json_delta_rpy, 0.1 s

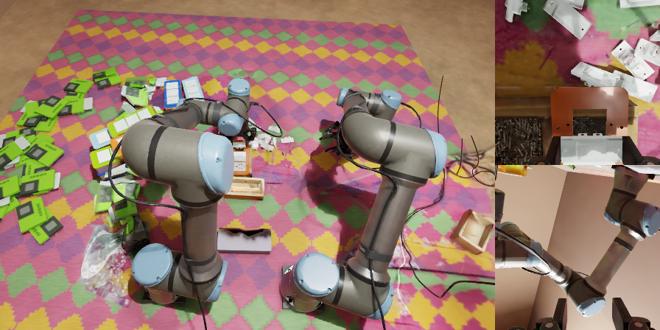R 444 -296 244, -49 85 19, -85 -42 -31, 44. L 541 22 91, 1 -1 -100, 5 -100 1, 56. Camera -198 -32 1062, 55 1 -84, 5 -100 2

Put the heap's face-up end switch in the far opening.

{"left": {"position": {"x": -0.2, "y": 0.0, "z": -1.8}, "grip": 0.18}}
